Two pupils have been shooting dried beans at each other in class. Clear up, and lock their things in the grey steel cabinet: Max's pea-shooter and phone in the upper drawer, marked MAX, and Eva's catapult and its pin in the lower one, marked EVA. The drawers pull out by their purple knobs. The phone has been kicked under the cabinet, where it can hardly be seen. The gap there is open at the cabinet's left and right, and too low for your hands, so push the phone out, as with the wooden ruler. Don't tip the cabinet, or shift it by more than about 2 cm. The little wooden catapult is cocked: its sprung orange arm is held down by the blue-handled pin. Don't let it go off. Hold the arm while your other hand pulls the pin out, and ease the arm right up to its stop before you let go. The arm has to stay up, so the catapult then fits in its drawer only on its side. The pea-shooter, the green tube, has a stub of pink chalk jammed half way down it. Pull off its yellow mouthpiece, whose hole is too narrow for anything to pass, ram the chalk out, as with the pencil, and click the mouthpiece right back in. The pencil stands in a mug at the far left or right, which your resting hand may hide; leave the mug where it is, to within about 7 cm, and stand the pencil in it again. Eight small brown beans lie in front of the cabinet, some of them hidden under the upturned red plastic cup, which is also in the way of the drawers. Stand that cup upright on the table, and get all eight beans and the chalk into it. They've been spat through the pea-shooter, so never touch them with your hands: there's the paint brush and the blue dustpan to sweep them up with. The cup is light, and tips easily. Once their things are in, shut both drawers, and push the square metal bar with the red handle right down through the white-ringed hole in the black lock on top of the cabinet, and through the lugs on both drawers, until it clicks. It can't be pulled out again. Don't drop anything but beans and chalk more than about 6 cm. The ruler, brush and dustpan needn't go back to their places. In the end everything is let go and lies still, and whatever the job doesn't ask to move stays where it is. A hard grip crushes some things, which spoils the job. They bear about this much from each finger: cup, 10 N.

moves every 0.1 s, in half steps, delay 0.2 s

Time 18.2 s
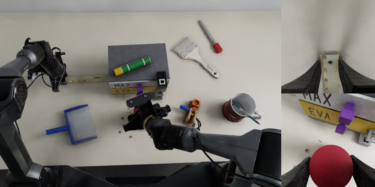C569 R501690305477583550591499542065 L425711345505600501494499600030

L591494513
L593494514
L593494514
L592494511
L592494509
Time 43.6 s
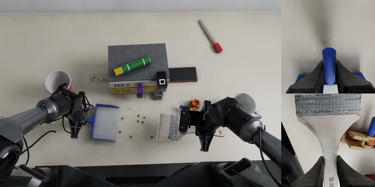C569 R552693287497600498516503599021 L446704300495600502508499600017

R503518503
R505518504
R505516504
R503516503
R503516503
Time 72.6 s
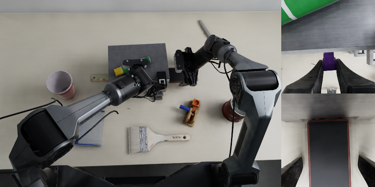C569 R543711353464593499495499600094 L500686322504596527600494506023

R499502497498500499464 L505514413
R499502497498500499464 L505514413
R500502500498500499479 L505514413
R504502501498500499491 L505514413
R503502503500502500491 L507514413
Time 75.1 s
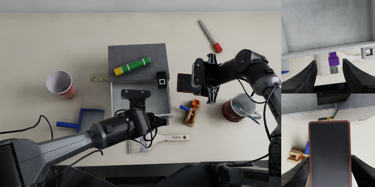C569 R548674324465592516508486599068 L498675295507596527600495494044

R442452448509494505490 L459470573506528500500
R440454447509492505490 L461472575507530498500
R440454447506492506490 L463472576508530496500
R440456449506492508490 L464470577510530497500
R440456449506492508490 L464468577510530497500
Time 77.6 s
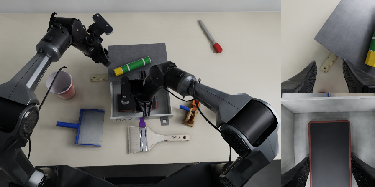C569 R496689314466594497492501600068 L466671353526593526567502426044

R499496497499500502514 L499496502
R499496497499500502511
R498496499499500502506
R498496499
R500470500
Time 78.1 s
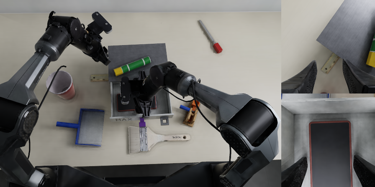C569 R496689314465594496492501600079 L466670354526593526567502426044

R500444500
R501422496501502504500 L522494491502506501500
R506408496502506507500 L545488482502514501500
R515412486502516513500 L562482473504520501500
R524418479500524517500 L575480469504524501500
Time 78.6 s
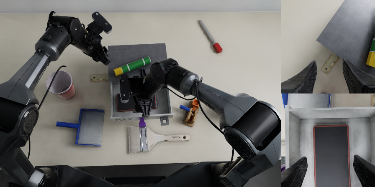C569 R496681313463593496492501600079 L467670353526593526566503425044

R533434471498532523500 L573480467504524501500
R536448464495536526500 L571478466504524501500
R532468469497536527500 L564480468502522501500
R526482480500534525500 L557482471502520501500
R522490486501528522500 L547488474501516503500
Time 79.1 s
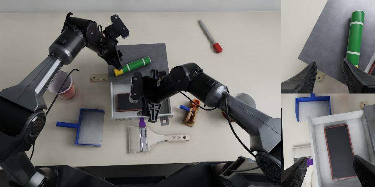C569 R502669305451587503510503599079 L482666348531592525553505415044

R514492496501520515500 L530496481499512502500
R511492500502516513462 L525500483497510501500
R511494500502514511462 L522502485497508503500
R511496498502514511477 L524504485497508503500
R509496499503512510495 L522504485499508502500
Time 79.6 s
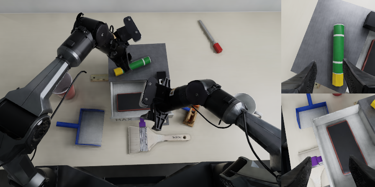C569 R505670302443582509524506597045 L489663346533591524546507411044

R508496501503512510500 L521506484499508502500
R508496501503510510500 L520504486499508502500
R511496500503510510500 L519502488499506502500
R508494501502508507500 L517502489499506502500
R505492504502506505500 L512506491
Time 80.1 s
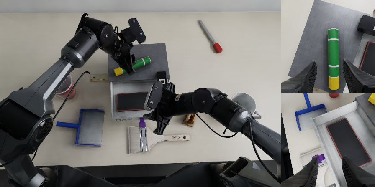C569 R507671300439578512530508595041 L492662344534591523542507410044

R502490507503504503500 L507510492
R501490509 L505510493
R502492507 L503510492
R502492507 L503508492
R502492507 L503508492
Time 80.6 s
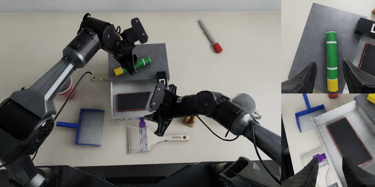C569 R507671300438578513531509595041 L493662344534591523542508409044

R502496505 L503508492
R501498503 L501506496
hold
hold
hold
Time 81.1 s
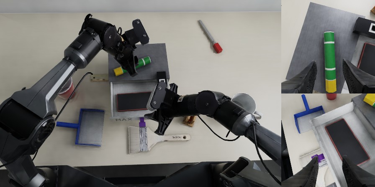C569 R507670300438577515532508594041 L494663343534591522541507409044

hold
R506496506501516504505 L507522505499500502494
R512492513503532510505 L516544510499500502494
R518490515501544515500 L523560514
R522490516500548519500 L527566520
R521490514499546521500 L523560519
R520490516499546521500 L521552518
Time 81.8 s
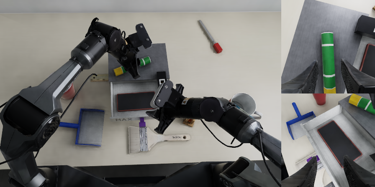C569 R510668303437572530550508586045 L497671344532592520540506408039

R520488516500544523500 L512530513
R522488516500544525500 L507512509
R524488517501542526500 L504502506
R524486517499542527500 L503502503
R523486519498542529500 L503502503
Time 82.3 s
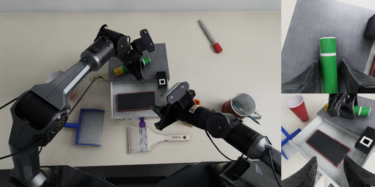C569 R515666307439562550573518566045 L499677346532592521540507409039

R523486519499542532500 L501502503
R524486517499540532500 L502502501498500499474
R526486518499540532500 L500502500498500499474
R526484518501538534500 L500502500498500499487
R528484518500538536500 L501500498498500499489
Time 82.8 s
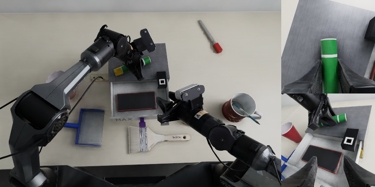C569 R520663310445549567583535543045 L499677346533592522540507409025

R528484518502536537500 L501500498498500499489
R526484518503534535500 L501502498498500499489
R526482518504532536500 L503476497
R526484518504532537500 L503448497
R528486518504532537500 L522436497496490488490
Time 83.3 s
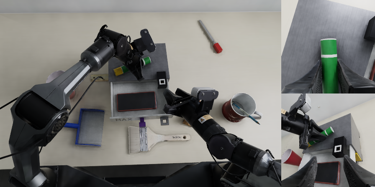C569 R526660314454536581580556520045 L500677346533592521539507408025

R526488518506530536500 L540428501495480477490
R528488518506530536500 L556436503494472468490
R528488518508530537500 L564442504491468465490
R517494512506520525500 L569450503490468463490
R507498505504510512500 L570450506492466461490
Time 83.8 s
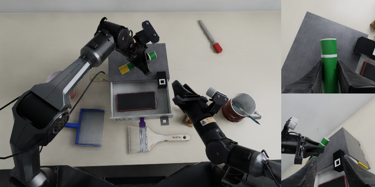C569 R532656319467521592565576506045 L507668346542589520551495414025

L571448510494466462490
R496506499 L570446512495466460490
R496508499 L570444512495466460490
R494508498 L570444512493466459490
R494506498 L547454510497476471490
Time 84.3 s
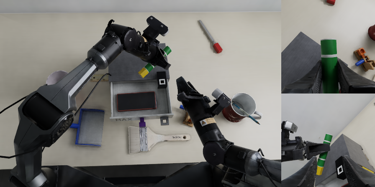C569 R534655320471517594560580504045 L519663345555580524564477427025

R496502499 L543454511499478474490
L542454508500480475490
L540454512499478474490
L530460511501484479490
L525462509502486482490
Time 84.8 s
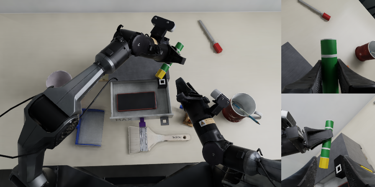C569 R533656319471518594561579504045 L531658345565570529570460441025

L522462510503488484490
L522464510503488484490
L520464509501488485490
L520464509503488486490
L518462509503488484490
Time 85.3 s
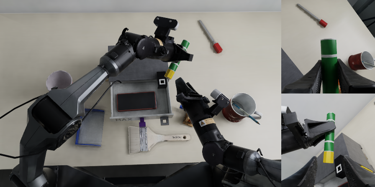C569 R533656319470518594561579504045 L535657346568566533571454447025

L518462510505490485490
L514466509506492489490
L507470509505494491490
L504470508505496493490
L501470509506498494490
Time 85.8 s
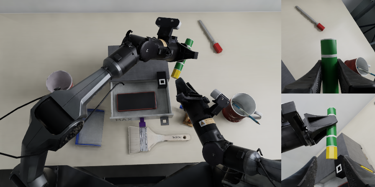C569 R533656319470518594561579504045 L538655346569563535571449452025

L501470509506498494490
L501470509508498496490
L499474508506498496490
L498480506505498498490
L497488503
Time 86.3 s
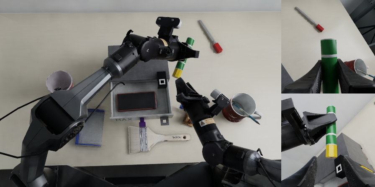C569 R533656319470518594561579504045 L539653346570562536570448452025

L497490503
L497492501
L498494499
L498494499
hold
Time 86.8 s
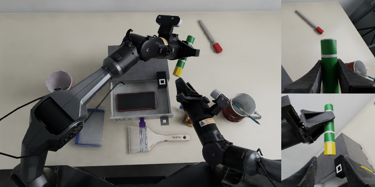C569 R533656319470518594561579504045 L539652347570561537571449451025

hold
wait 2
R489502524498500499500
R481506548499502497500
R474504561
R472504562
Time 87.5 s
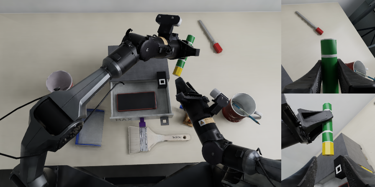C569 R533657322472519594562578503045 L539652347570561537570449451024

R481500542
R488496521
R495496509
R498496506
R498494506
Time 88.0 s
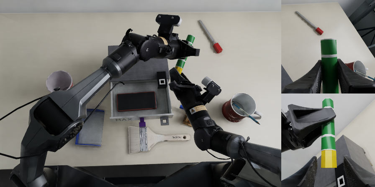C569 R530658329471519594563578504045 L539652347570561537571449451024

R498494506
R498496506499500502467
R499498504500500500467
R499498502500500500481
R500500500500500500489
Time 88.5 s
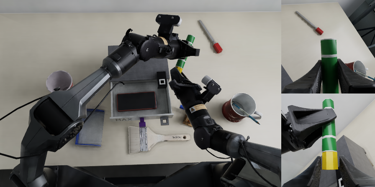C569 R529658330471519594562578503023 L539652347570561538571449451025

R500500500500500500489
R500498500500500500489
R493506483
R485512465
R481520451
R480526442500498494490 L502498507
R513538462494494481490 L502498507
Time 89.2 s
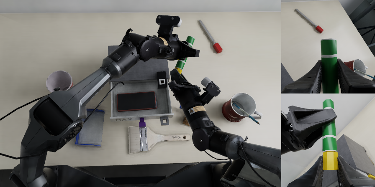C569 R528659327472519594561580502023 L538652346570562536571448452024

R550546486488494468490
R571552502484492461490
R571554504481486457490 L500504500
R566558504481484457490 L477510498511500510490
R564560506481482457490 L455516497525498519490
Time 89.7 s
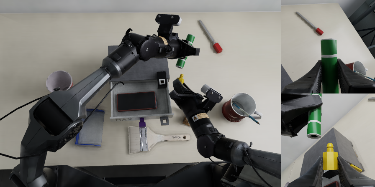C569 R533666324472530591572569499023 L539651347570560538571448452024

R557562512481482457490 L439518491533500527490
R553562517480482459490 L436514488539504529490
R544566524480484461490 L436510488541506529490
R537564534481486464490 L434510489542508530490
R530562542482488466490 L434510487541512529490
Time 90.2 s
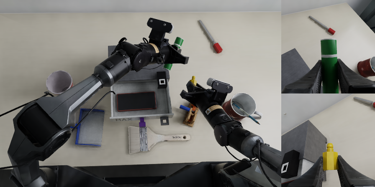C569 R548679328476552582591542500023 L526655346560562550577470444024

R526562547484488467490 L438512484541514529490
R521562550487488466490 L438512484539516527490
R518562551486488467490 L434510487541516527490
R518560551486488467490 L433512487539518527490
R522560552485492469490 L428512487537520526490
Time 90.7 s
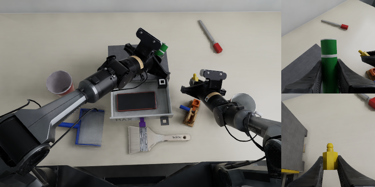C569 R553693338483567572598519505023 L513658343554558561574503433024

R520564545487492472490 L426512489536520523490
R518566540488494474490 L423512490536522523490
R511562523493498485490 L424514486534524523490
R507556511496500492490 L426516480533524522490
R503532503 L426516480527524520490
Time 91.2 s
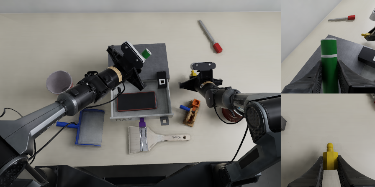C569 R557707347492576564599501511023 L497661341553550568560534428024

R500510506 L425514484526522518490
R498506499 L425516484522522516490
R499506497 L425518478520522516490
R499506496498500499519 L425520478516520514490
R499506496498500499519 L425520478515520512490
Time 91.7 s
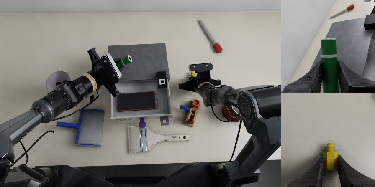C569 R557710348493576565599500511023 L480663339558545568543554428024

R499504496500500500512 L425522478513518511490
L426522476511518510490
R500480481 L428522475508518507490
R502460465 L429524473504518506490
R510444453501498498500 L429526473503518503490
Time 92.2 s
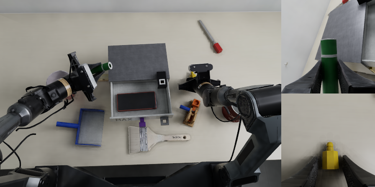C569 R557710347493576565599500511041 L464666336562542566531564430024

R515438450499496496500 L428530475499516502490
R520438450498492493500 L427534472496516499490
R526438450500488489500 L428534468492518497490
R535444449498486487500 L456526476493514495490
R537448443498484482500 L482516485494508498490
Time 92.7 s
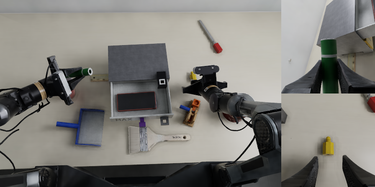C569 R560697339493575566599497514041 L447670332569541560523567429024

R539458437493482478500 L498510493
R540466434490482475500 L501508496
R544474431488482473500 L501508496
R546476429487480470500 L501508496
R547476427486482467500 L503506499
